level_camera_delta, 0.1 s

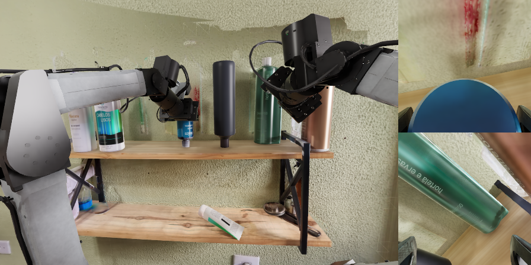R 231 -6 495, 25 16 96, 64 71 -28, 80. L -51 48 643, 27 41 87, 95 0 -30, 84. Camera 444, 0 16 99, 100 2 0

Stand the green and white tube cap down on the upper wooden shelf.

R500500500500500500499 L500498498500500500501
